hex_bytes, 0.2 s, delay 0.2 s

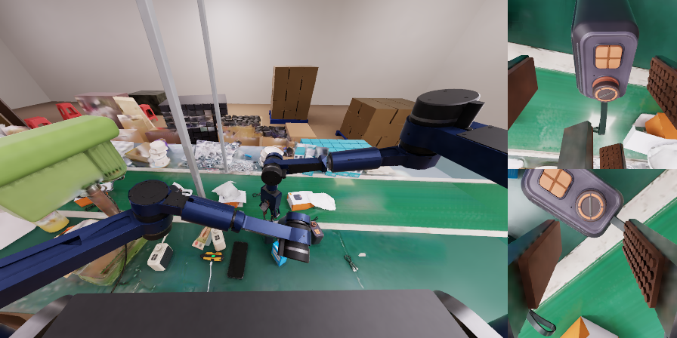R 73 610 407, 1 100 0, -71 1 70, 39. L 88 632 347, -8 91 41, -98 0 -19, 66. Base. Camera 760, 0 62 79, 100 0 0

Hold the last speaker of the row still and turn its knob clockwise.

8008008008008008007798008008008008008001D780180C800
